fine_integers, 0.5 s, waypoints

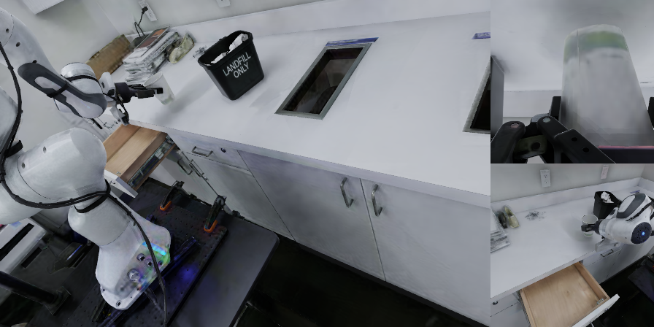R 498 356 107, 82 -22 -53, 26 97 0, 77. Camera -19 -665 533, 41 63 -66, 51 -76 -41
49763,35603,10710,2740,21146,-1554,7668

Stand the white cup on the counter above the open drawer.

49768,53658,9002,88,21270,-81,7727
